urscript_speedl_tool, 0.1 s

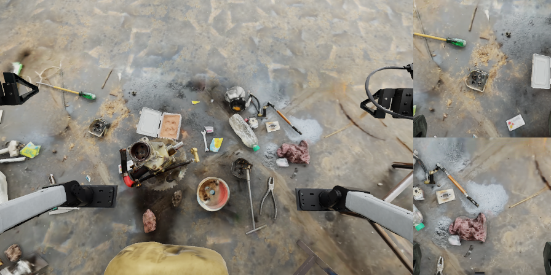R 473 445 197, 0 92 39, 100 2 -2, 98. L -476 410 222, 1 88 47, 100 0 -2, 98. Camera 850, 1 97 24, 100 -1 0

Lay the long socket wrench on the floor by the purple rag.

speedl(in_tool([-0.165, -0.202, 0.091, 0.04, -0.31, -0.08]), a=5) # right
rq_move(17) # right
speedl(in_tool([0.000, 0.000, 0.000, 0.00, 0.00, 0.00]), a=5) # left
rq_move(0) # left
